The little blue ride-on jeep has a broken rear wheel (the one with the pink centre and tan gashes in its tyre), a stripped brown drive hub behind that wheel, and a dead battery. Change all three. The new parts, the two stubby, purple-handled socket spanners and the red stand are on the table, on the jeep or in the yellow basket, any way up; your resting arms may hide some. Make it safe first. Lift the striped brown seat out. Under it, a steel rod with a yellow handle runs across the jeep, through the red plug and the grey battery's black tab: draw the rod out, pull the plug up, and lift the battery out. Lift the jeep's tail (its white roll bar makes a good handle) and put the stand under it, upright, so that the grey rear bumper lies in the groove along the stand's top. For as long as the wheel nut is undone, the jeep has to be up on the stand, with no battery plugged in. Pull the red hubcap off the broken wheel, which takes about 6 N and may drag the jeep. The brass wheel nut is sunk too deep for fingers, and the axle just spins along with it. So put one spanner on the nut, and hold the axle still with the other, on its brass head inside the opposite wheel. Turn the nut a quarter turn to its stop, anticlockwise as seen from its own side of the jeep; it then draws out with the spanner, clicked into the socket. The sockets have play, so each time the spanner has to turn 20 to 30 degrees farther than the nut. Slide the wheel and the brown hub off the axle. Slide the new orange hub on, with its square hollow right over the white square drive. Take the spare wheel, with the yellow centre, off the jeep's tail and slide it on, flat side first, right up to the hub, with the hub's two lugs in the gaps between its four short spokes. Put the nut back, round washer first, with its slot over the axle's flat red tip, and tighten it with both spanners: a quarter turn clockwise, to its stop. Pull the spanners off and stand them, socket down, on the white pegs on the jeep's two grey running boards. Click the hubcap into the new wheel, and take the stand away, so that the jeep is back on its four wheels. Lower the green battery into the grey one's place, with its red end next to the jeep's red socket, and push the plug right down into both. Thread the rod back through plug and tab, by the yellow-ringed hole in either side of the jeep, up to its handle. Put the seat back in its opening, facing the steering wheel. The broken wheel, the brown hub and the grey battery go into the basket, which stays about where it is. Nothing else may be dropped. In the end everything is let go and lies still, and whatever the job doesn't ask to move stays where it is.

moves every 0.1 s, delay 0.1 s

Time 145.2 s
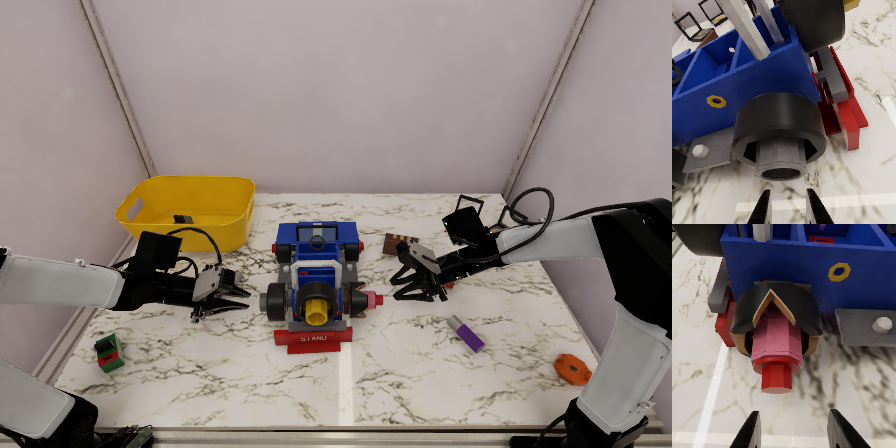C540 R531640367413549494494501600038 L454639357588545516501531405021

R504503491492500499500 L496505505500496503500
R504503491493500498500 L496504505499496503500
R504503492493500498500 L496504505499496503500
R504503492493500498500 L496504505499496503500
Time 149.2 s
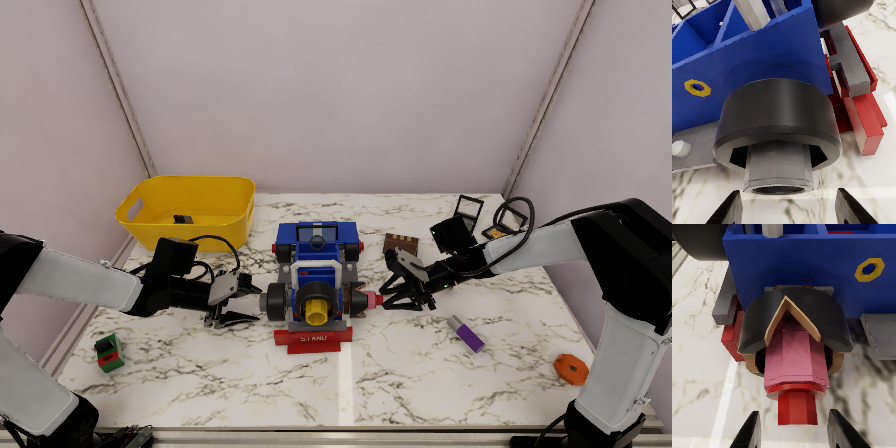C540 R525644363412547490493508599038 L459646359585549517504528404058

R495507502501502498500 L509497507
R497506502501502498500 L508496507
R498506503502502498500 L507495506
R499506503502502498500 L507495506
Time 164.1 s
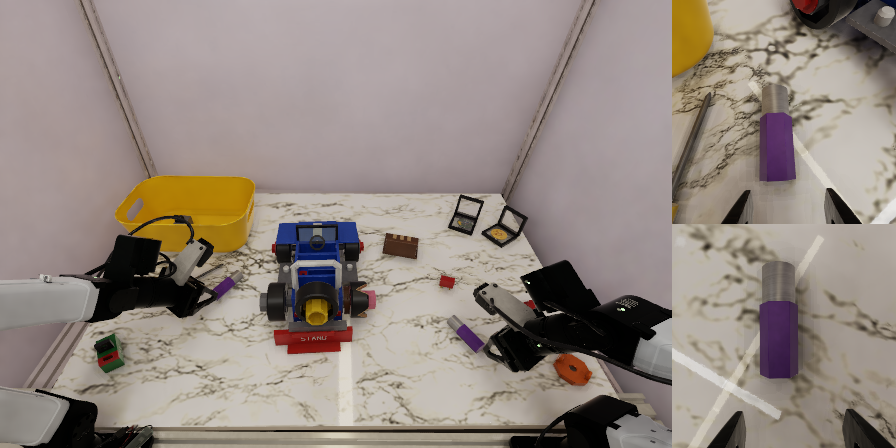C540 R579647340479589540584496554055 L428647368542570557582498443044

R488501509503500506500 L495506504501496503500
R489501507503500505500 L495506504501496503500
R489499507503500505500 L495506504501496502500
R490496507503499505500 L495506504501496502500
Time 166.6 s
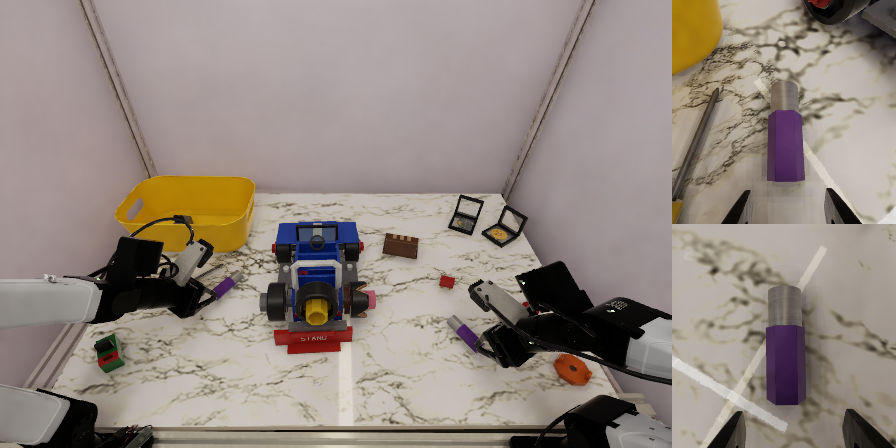C540 R577648342475587542584499554056 L427648369539571559584500446044

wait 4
R497506503
R495512506
R495513506
R496513508499501500500
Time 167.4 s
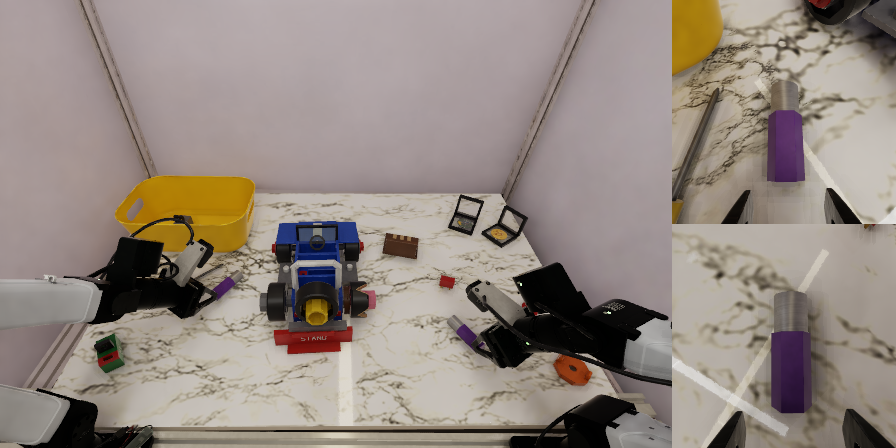C540 R575650343473587542584499555056 L427649369538571559584500446044

R496511509
R496508509
R497508508
R497508507
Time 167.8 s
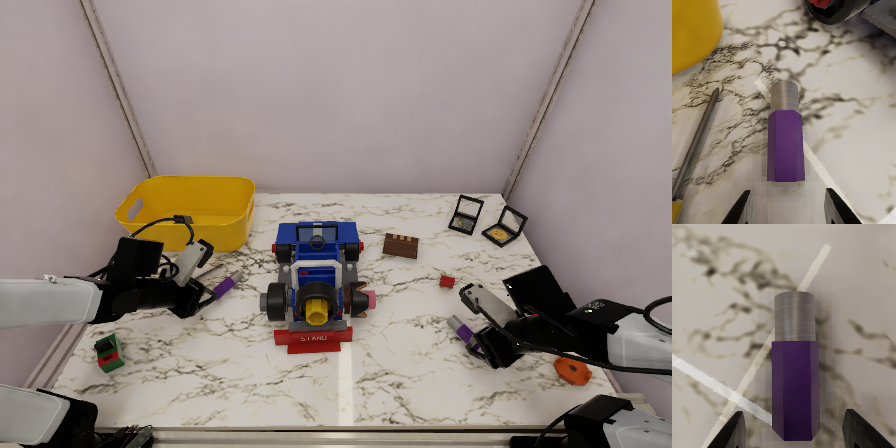C540 R574653344474588540584500554056 L427649369538571559584500446044

R498509506
R499507504
R500506505
R500506506
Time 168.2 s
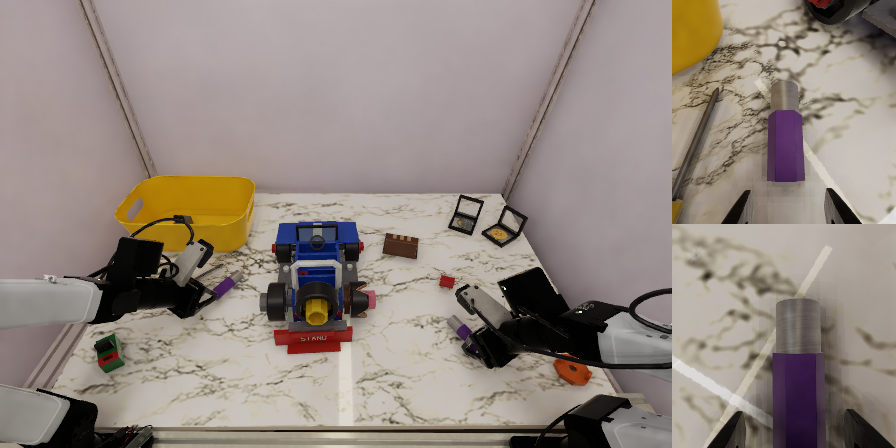C540 R573655346473587541584500555056 L427649369538571559584500446044

R500507505
R501506503
R501504503
R501503502
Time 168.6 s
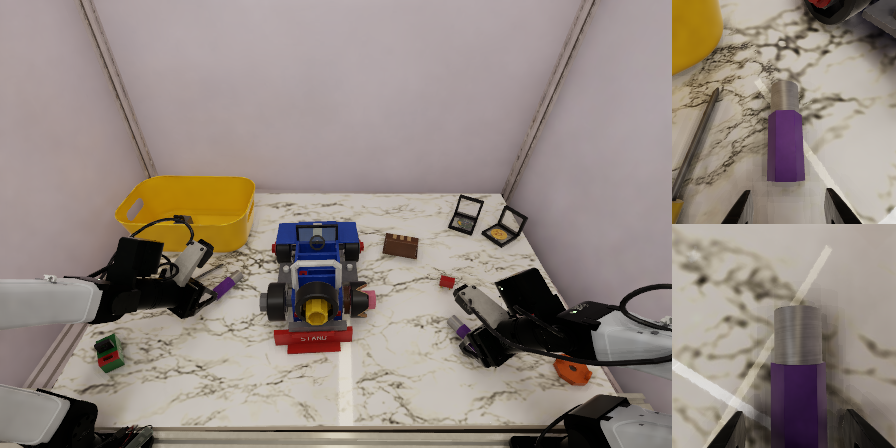C540 R572657347473587541584500554056 L427649369538571559584500446044

R502504501
R502504500
R503503500
R503503500
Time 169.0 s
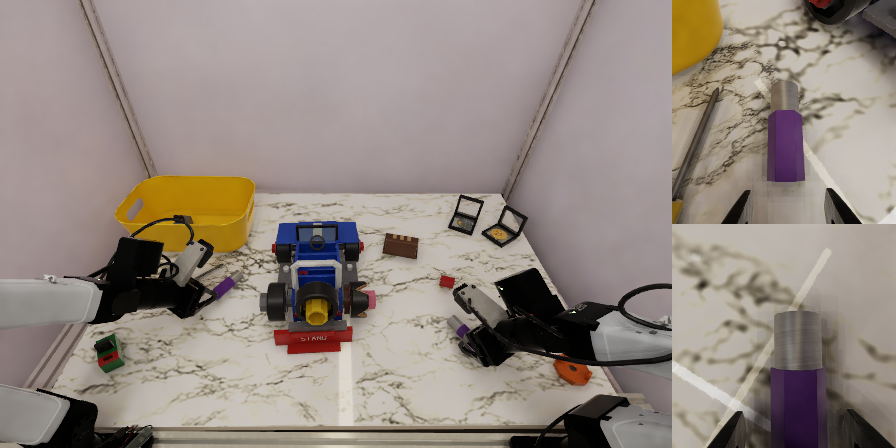C540 R572657347473587541584500554056 L427649369538571559584500446044

R503503500
R503503500
R503503500
R503503500
R503503500
R502502500
hold
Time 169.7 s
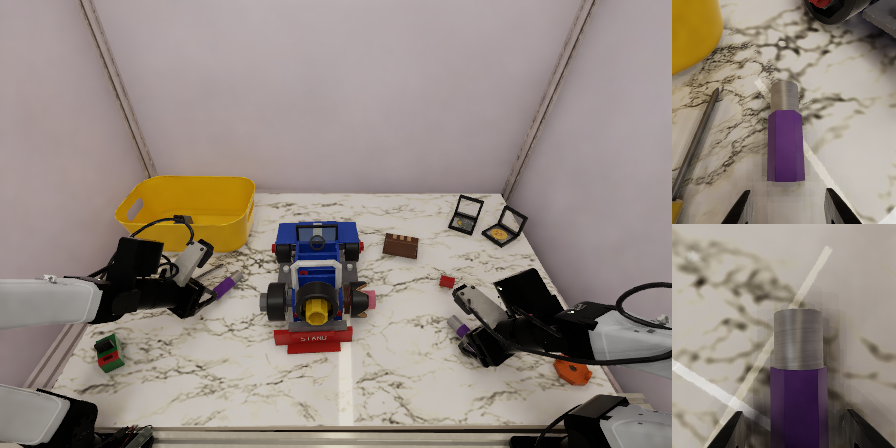C540 R572657347473587541584501554056 L427649369538571559584500446044

hold
R501500500500501499460
R502500500500501499460
R501500500500501499460
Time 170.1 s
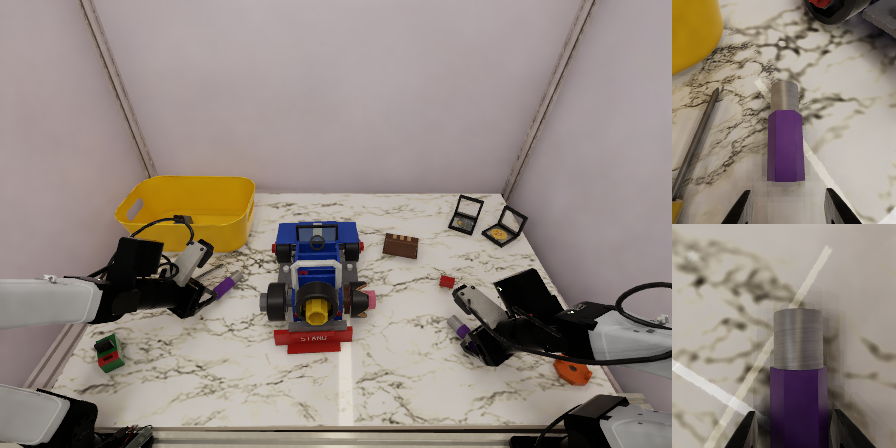C540 R572657347473587541584500554036 L427649369538571559584500446044

R501500500500500499471
R501500500500501499471
R501500500500500499471
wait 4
L502505505500501501512
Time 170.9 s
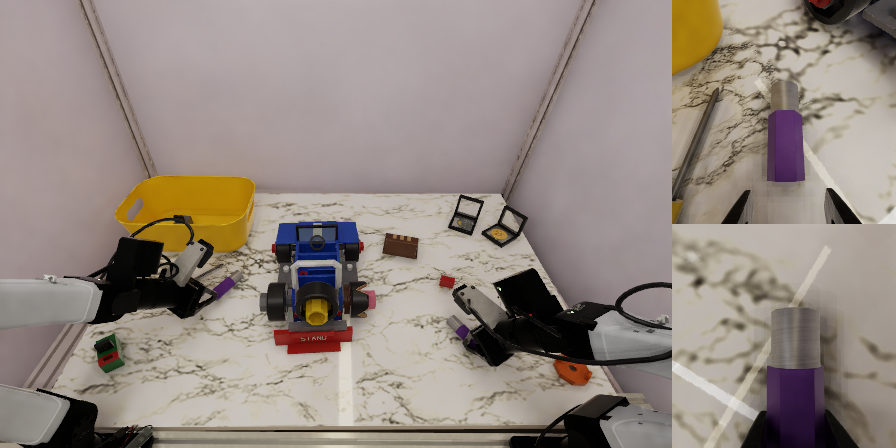C540 R572657347473587541584500554029 L427649369538571559584500446044

L505510510501501501512
L507513513501501501508
L508509516503501500500
L506500515505500500500
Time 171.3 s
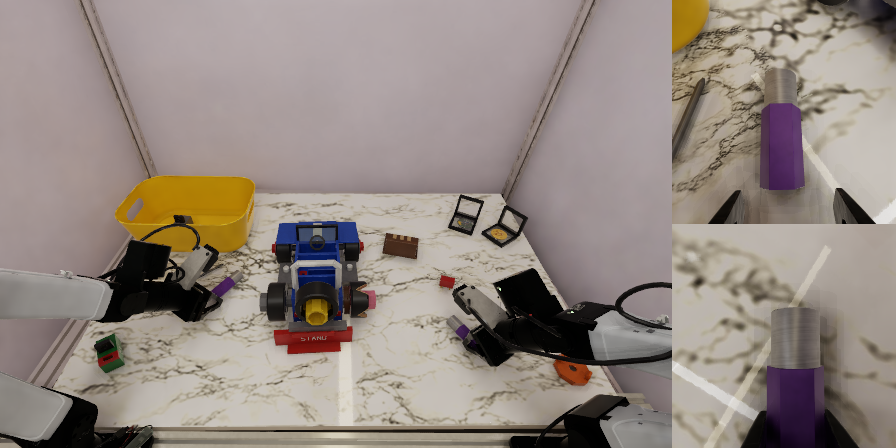C540 R572657347473587541584500554029 L429654369538573556583499445055

L506496516506500499500
L505495516506500499500
L505497515504499499500
L505498515503499499500
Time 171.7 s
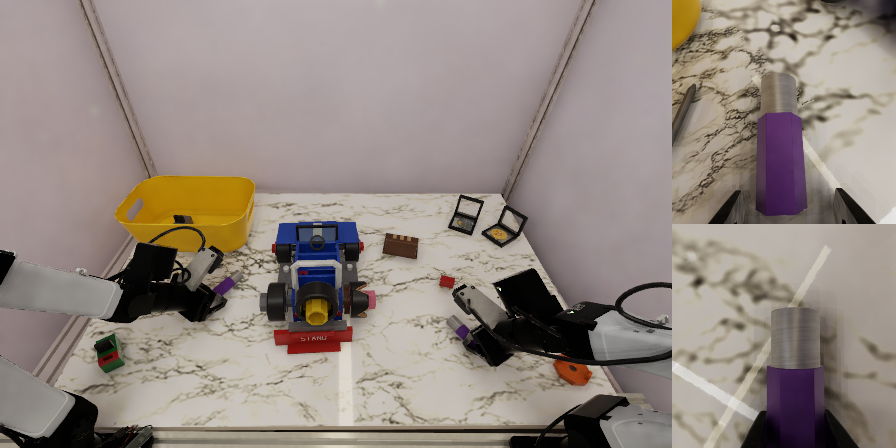C540 R572657347474587541584500554029 L430657371538573557583500444055

L506496516504499499500
L505495514503499499500
L504496512
L502497510
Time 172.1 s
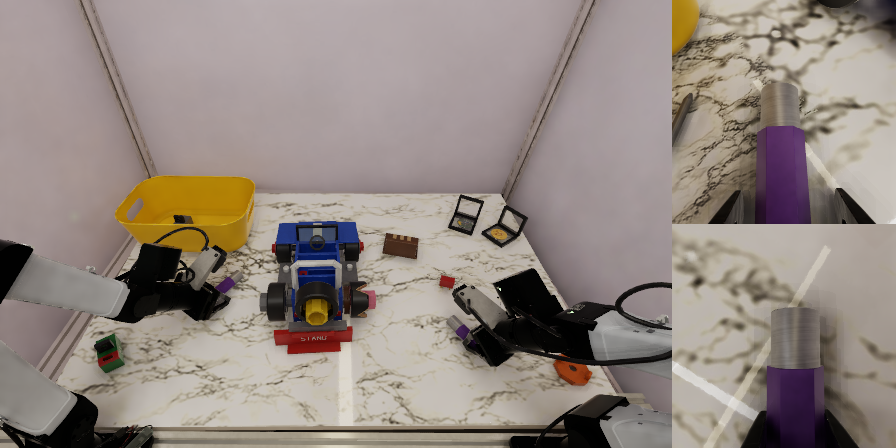C540 R572658347474587541584500554029 L431657373539571558583500444055

L502497509
L501497507
L501497506
L501497506
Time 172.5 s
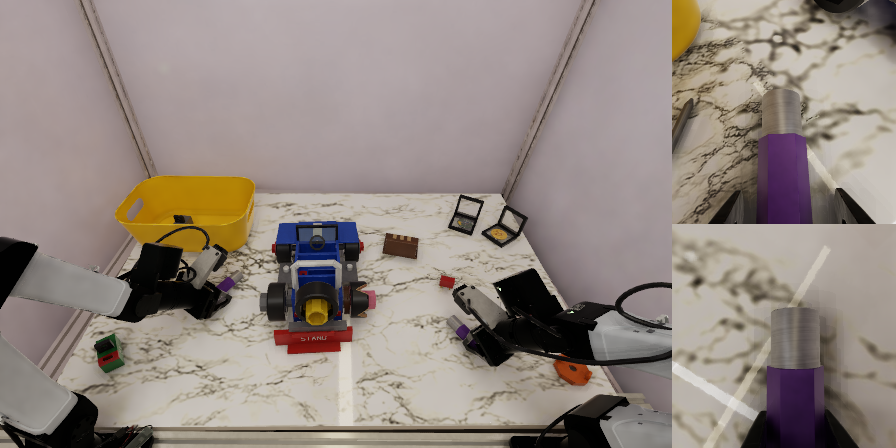C540 R572658347474587541584500554029 L431657374539571559583500444055

L501497506
L501497506
L500497505
L501497505
L500497505
L500497504
L500497504
L500497504
L500497504
L500497504
L500497504
L500497503
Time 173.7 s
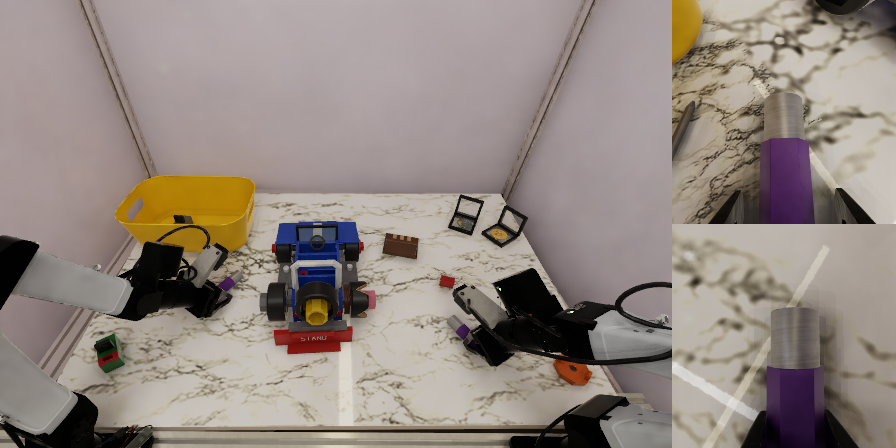C540 R573657347474587541584500554029 L432657375539571559583501445055

L500498502
hold
hold
L500499501501500500460
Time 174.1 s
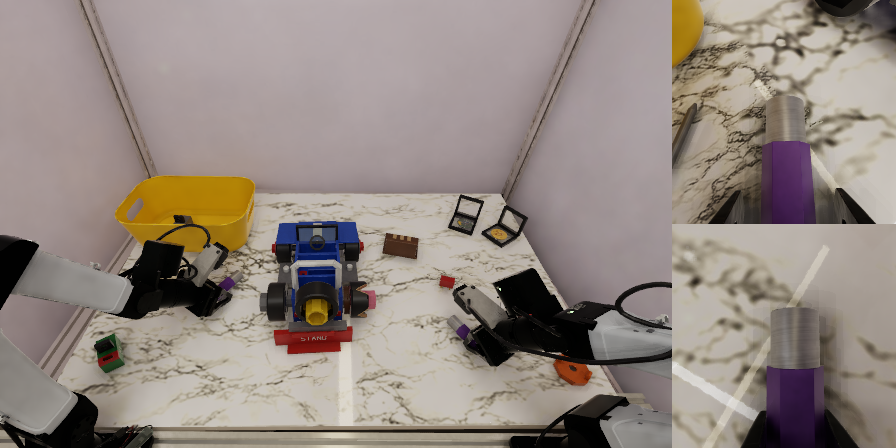C540 R573657347474587541584499554029 L432657375539571559583501445055

L500499501501500500460
L500499501501500500460
L500499501501500500471
L500499501501500500471
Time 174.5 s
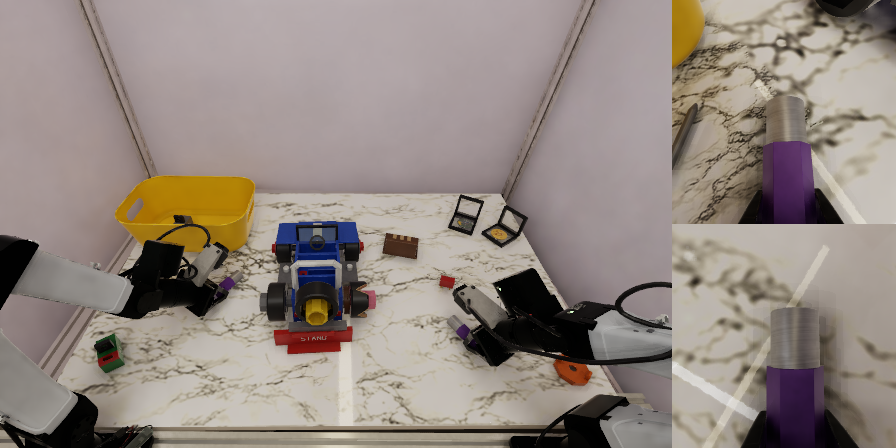C540 R573657347474587541584499554029 L431657375538571559583501445029

L500499501501500500471
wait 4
R499487500499499500490 L500487500501501500490
R499474500498498500490 L501475500502502501490
R496467503495493498490 L501470497505507502490
R492463507494488498490 L501467496509511504490
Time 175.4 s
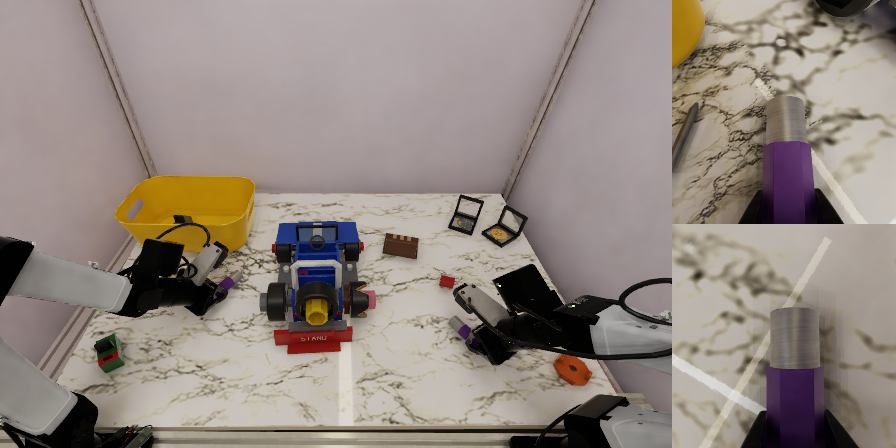C540 R573653346476590537584500555029 L431653375538571559583501445029

R488470508490482498490 L502476492512516506490
R487479505486478498490 L502486488513520508490
R485485504484476499490 L503492484514523508490
R482486504484474501490 L502496481515523509490
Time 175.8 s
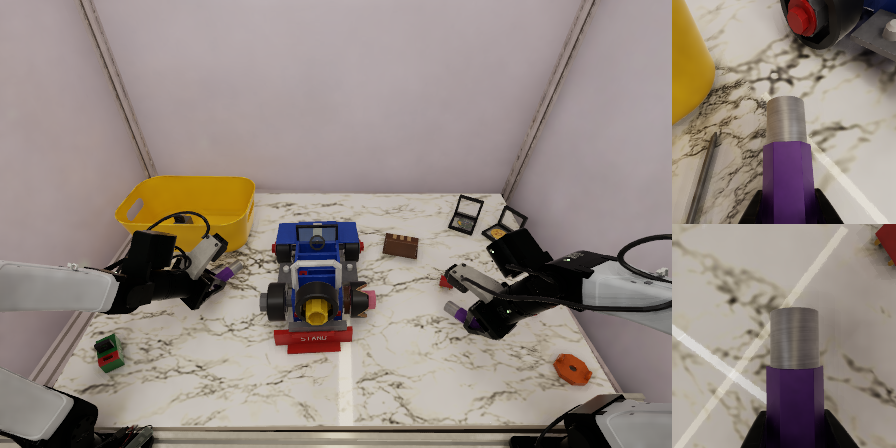C540 R570645350475594525576503565029 L432648375541567562576512436029

R480487506485473504490 L503495483517524508490
R479488507486473506490 L504491485519524508490
R478491507485474509490 L505490487521524508490
R477492506485474510490 L505490486521524508490
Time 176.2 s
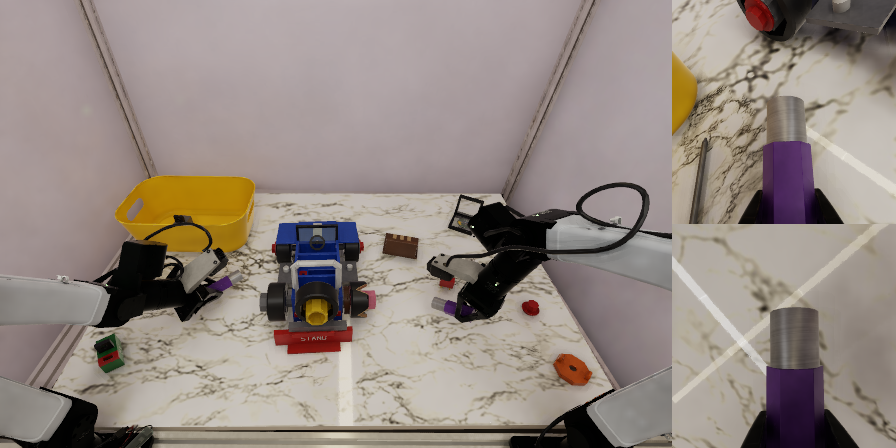C540 R564642355472596500556516581029 L432648370547564561559529424029

R477494507485475512490 L506490486522524508490
R476496506485475514490 L505490486522523508490
R476497505485476516490 L505491486523522508490
R477499505484477518490 L505491485523522508490
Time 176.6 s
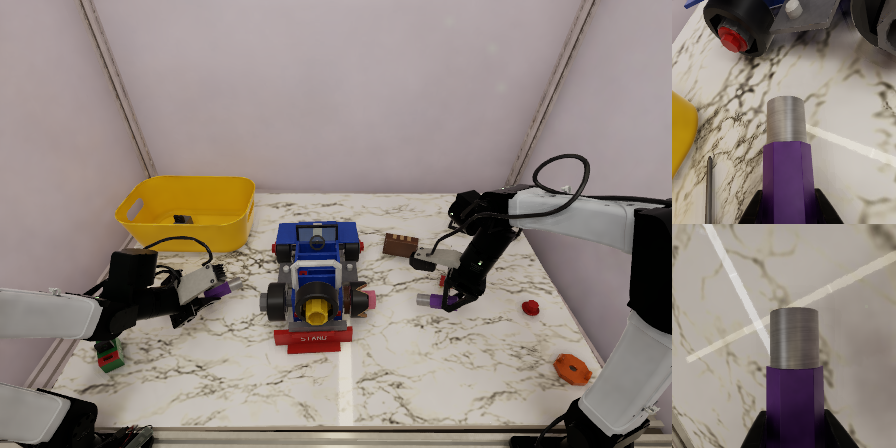C540 R557643360468592479535532588029 L432648367553558562540547421029

R478499503485480519490 L505491485523522508490
R480499502486483519490 L505490486523520507490
R485496498489487517490 L505490489519517505490
R486495497490490516490 L505491489517515504490
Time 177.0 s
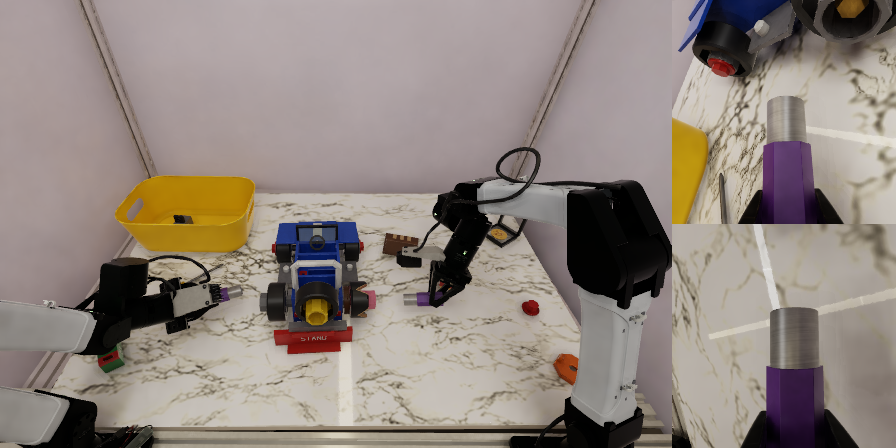C540 R552646363464586463516545588029 L432647364558553562525561425029

R488494497491493514490 L505491490516514504490
R489495498492494513490 L504493489515513504490
R491495498493496511490 L503495490511510502490
R492495497493497511490 L503494491511510502490
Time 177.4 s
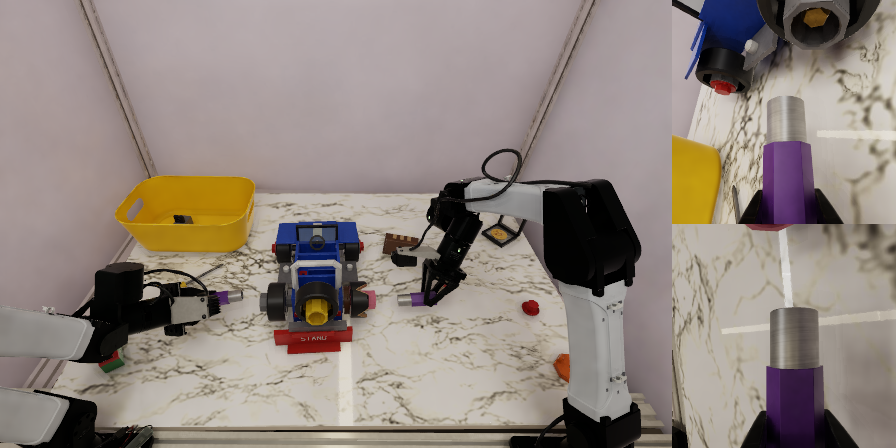C540 R549647364460580454504551586029 L433646363561549562514571431029

R492495499493498511490 L503494490511510502490
R493495499494499510490 L503496490510509502490
R494495499494499510490 L502497489509509502490
R494494498495500509490 L502496490509509502490
